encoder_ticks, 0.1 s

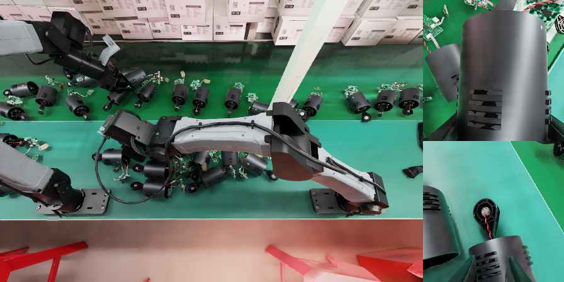R joints 79 150 130 -25 15 1, 175 246 65, 39 62 -68, 91 -38 18, 24. L joints -5 98 70 -43 34 37, 361 276 122, 22 -58 -78, -76 -60 23, 52. Camera -84 -5 560, 46 0 -89, 0 -100 0
2943,3756,3531,1762,2222,2057,24,1996,3162,2839,1562,2434,2465,52

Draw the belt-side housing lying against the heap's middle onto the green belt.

2942,3746,3539,1762,2219,2059,24,1954,3257,2914,1672,2341,2216,47
